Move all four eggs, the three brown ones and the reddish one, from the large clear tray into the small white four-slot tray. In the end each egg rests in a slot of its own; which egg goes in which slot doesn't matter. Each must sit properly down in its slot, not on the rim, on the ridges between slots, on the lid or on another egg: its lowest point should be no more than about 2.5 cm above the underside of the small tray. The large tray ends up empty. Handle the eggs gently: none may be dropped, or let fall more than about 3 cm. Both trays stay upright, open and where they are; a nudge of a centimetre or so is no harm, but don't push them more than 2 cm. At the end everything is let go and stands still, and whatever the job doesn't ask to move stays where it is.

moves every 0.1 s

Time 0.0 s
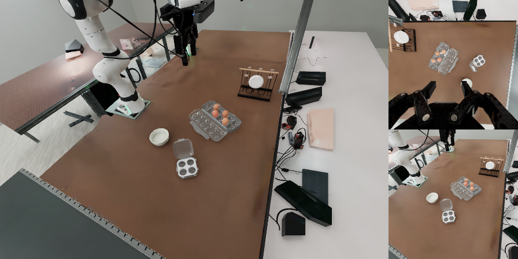C549 R487578409502600502460503408070e382524462

R504508501499506501493
R509516501498513502493
R518531503498525502494
R527544503497535502500
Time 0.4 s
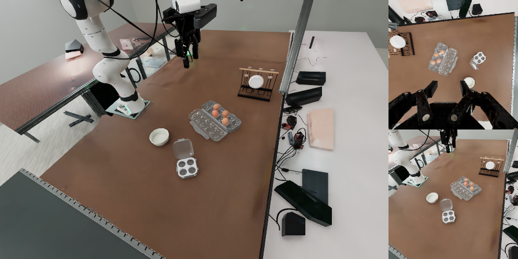C549 R489582410501600503447502415063e384525462

R532553504497541501500
R533556504498543501500
R533556503498545501500
R532555503498545500500
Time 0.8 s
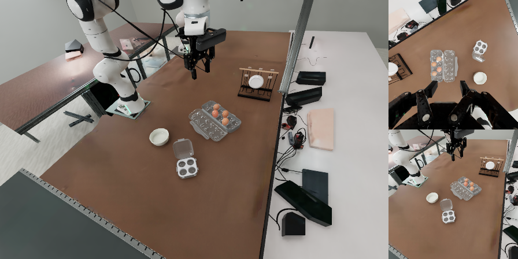C549 R498599412499600502417500444063e390527461

R533555503498546500500
R533555505498546499500
R533556505499546499500
R533557505499546499500
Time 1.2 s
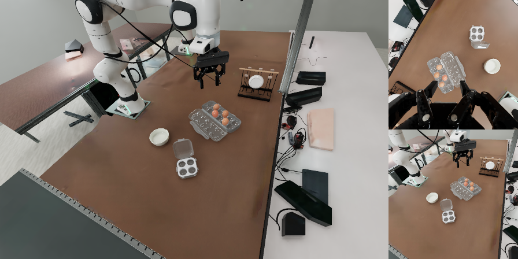C549 R507616414499600500401499487063e398530459

R533559505500546499500
R534560505500546499500
R534563505500547499500
R535565504500547499500
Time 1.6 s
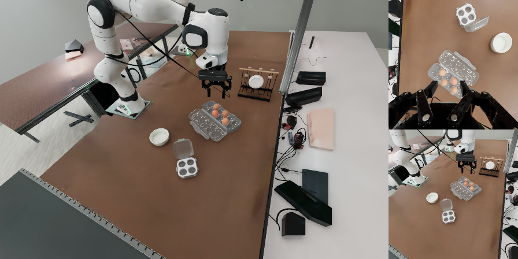C549 R515635416499600500405499532063e407536459

R535570504499547499500
R536574503499546499500
R533571502499539499500
R530567500499532499500
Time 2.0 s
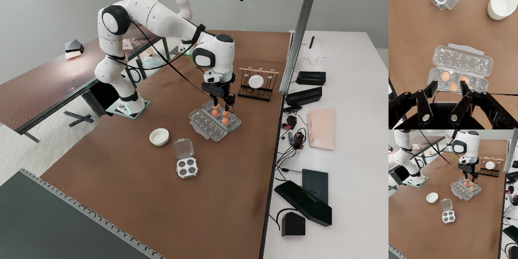C549 R523657418499600500426499568063e418544459

R524551498499522499500
R519536496499514498500
R515517496499509498500
R512504496500505498500
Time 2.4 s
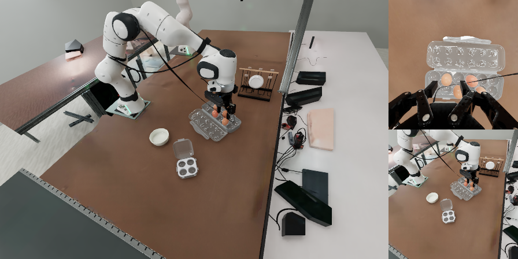C549 R526670418498600500436499577063e424550458

R510497497500504498500
R509495498500503498500
R507496498
R506498499
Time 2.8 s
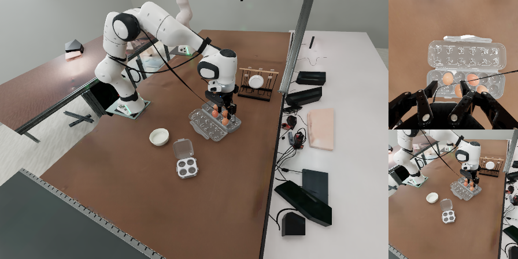C549 R527669418500600500438500578063e424551458

R505499499
R504500500
R503501500
hold
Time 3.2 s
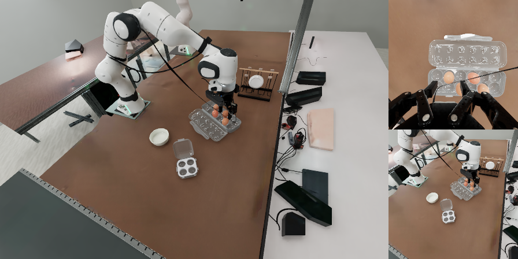C549 R528669418500600500439500579063e425551459

hold
hold
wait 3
R501510500500501500500
R502520500500502500500
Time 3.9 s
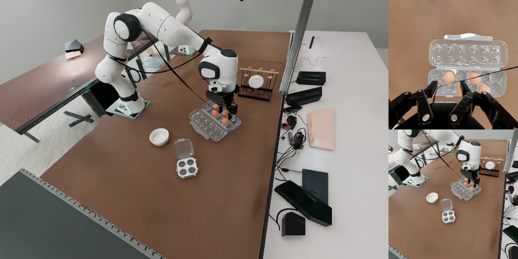C549 R528670418500600500439500579063e425552459

R503528500
R503533499
R503528499
R504522500
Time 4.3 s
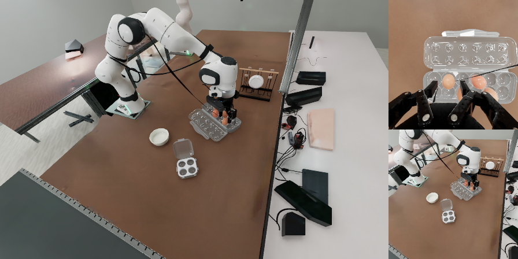C549 R528679417500600500440500580063e428555458

R504513500
R504506501
R503501501
R503500501
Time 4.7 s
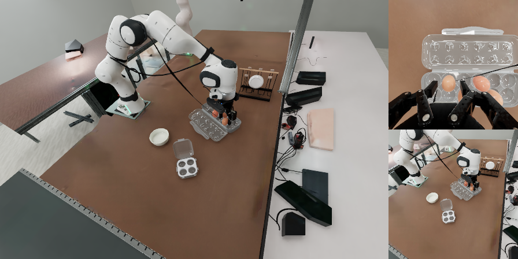C549 R529681417500600500440500580063e429557458

R502500501500501499460
R501501501500501500460
R500502501500501500460
R500502502500500500460
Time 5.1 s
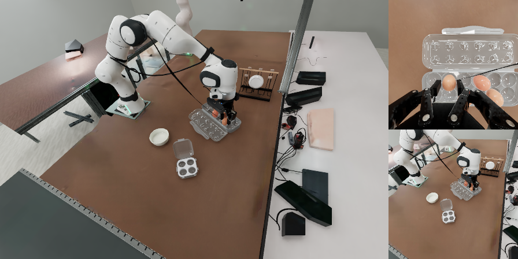C549 R529681417500600500441500581042e429557458

R500501501500500500460
R500501501500500500461
R500501501500500500462
R500501501500500500462
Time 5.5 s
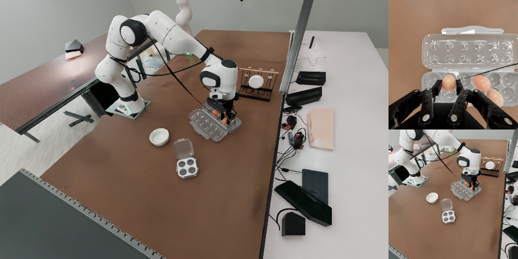C549 R529681417500600500441500581039e429557458

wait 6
R500497501
R500492501
R500482501
R500471501
R499454500
R496439499
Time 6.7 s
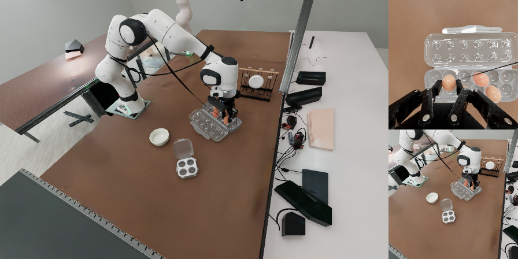C549 R531676418502600500441502581039e428555458

R483433482
R471433465
R456447442500500503490
R447462427501499503490
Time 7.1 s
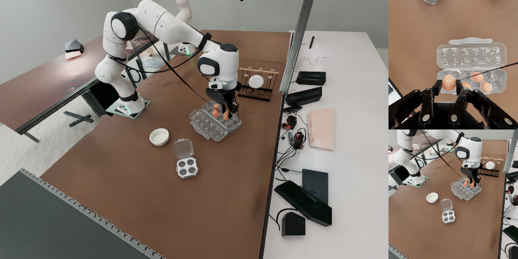C549 R528660409503600499443503582039e423550457

R439478419501498504490
R436488419502497504490
R434492424502497503490
R434493430502496503490
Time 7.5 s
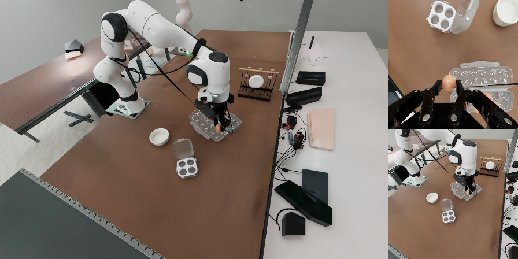C549 R514658382502600498443503582039e419548448

R432492435502497502490
R430491439503497502490
R427490442503497501490
R425489445503497500490
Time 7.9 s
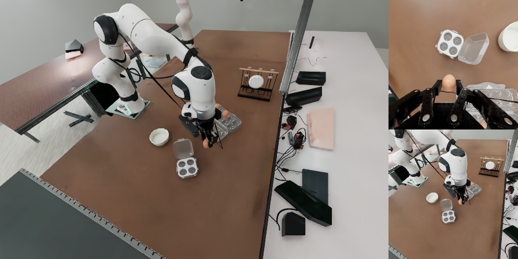C549 R496659360500600497443502582039e415548441

R423490448504497500490
R423492450504497500490
R430499457503497499490
R438505464503497499490
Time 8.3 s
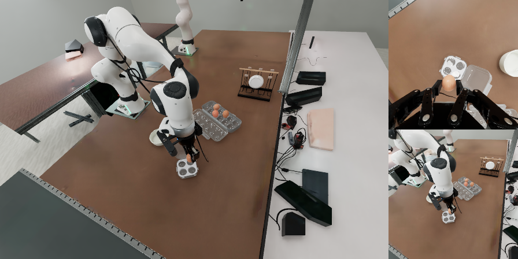C549 R476660342499600498443501582039e410548435

R456509479503497499490
R472512488502497499490
R486509496501497499490
R493504500501497499490
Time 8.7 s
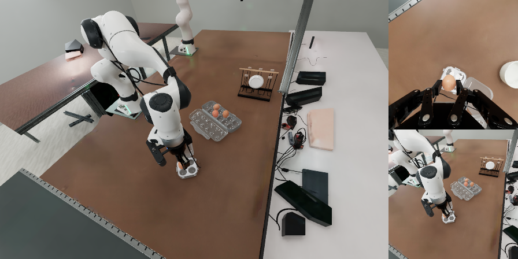C549 R468664337499600499443500582039e408549431

R495500501501497499490
R495496501501497499490
R495495501500497499490
R495494501500497499490
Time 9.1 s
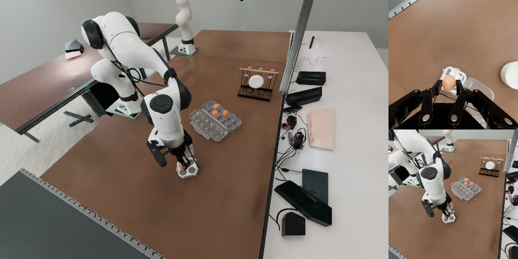C549 R468665337499600500442500581039e408549431

R495495501
R494495501
R495495502
R497496503
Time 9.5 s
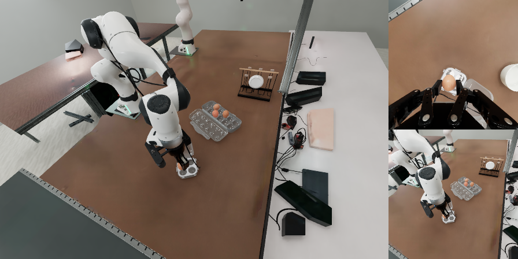C549 R467664336500600500441500580039e408549431

R498497504
R500498504
R500500502
hold
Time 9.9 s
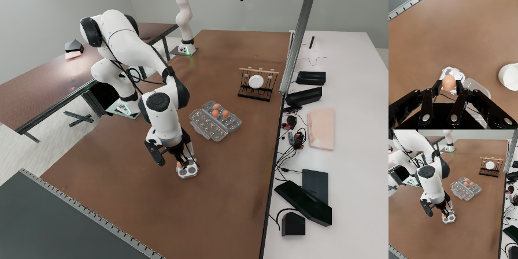C549 R467663338500600500440500580039e407548432

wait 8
R501510498
R501520497
R501527497
R501532497
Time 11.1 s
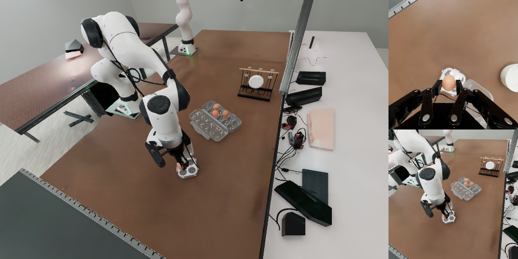C549 R467667337500600499441500581039e408549432

R501530497
R502526498
R502520498
R503515499
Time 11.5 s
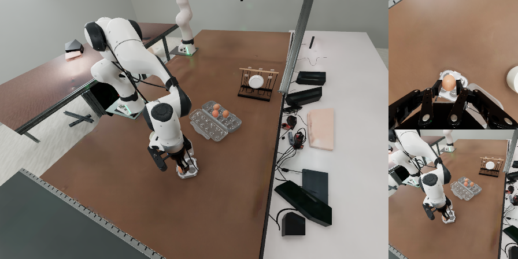C549 R466674337499600499442500581039e410552430

R503511499
R503509499
R503507499
R503506500
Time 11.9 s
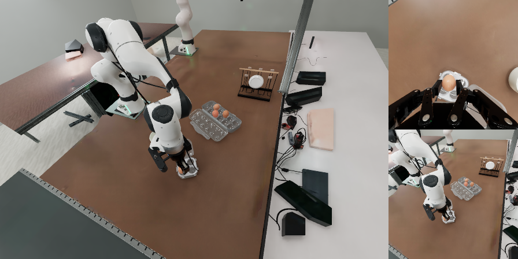C549 R466675337499600499442500581039e411553430

R503505500501499499515
R503506500501499499515
R503505499501500499515
R502504499501500499509
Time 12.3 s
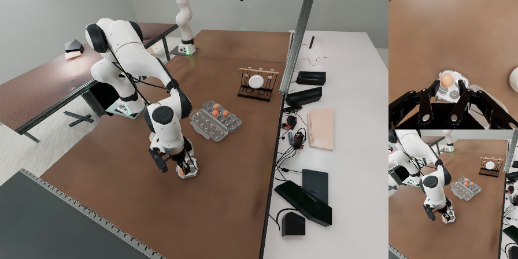C549 R467676337500600500441500581053e411553430

R502502498
R502500498
R502499498
R502499498
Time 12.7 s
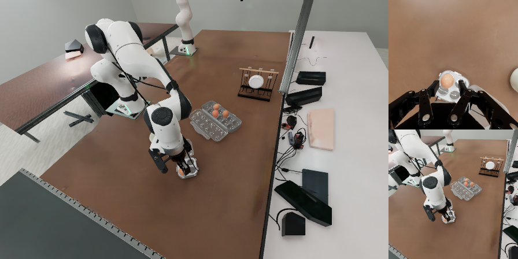C549 R467676337500600500441500581054e410553429

hold
hold
hold
hold
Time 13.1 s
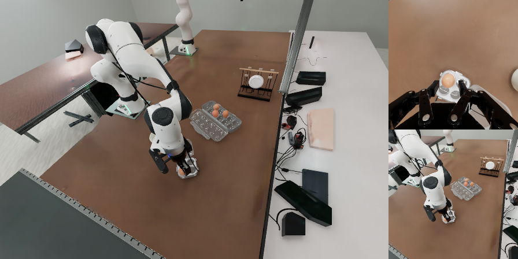C549 R467677336500600500441501581054e410553429

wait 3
R499492501
R499485502
R499466503
R499449504
R512440521
